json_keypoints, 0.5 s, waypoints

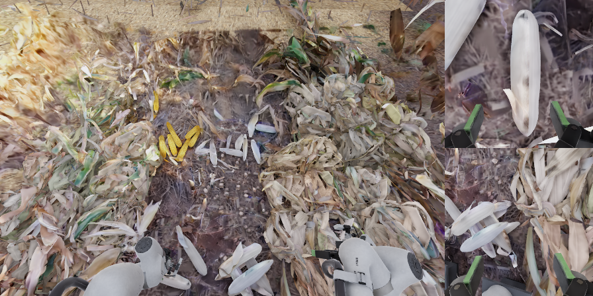R 351 -414 586, 24 37 -90, 10 -93 -36, 90. L 282 295 320, -12 -6 -99, -98 20 10, 89. Camera 146 -10 1547, 61 4 -79, 6 -100 0
{"right": {"points": [322.6, -459.2, 693.2, 345.8, -363.0, 605.7, 357.0, -465.4, 565.8]}, "left": {"points": [296.3, 302.8, 438.5, 229.1, 305.8, 325.1, 335.7, 284.2, 314.0]}}

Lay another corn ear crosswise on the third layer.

{"right": {"points": [322.4, -459.2, 693.1, 345.6, -363.0, 605.6, 356.8, -465.4, 565.7]}, "left": {"points": [283.3, 316.1, 419.5, 213.8, 324.2, 307.6, 319.4, 296.5, 294.0]}}
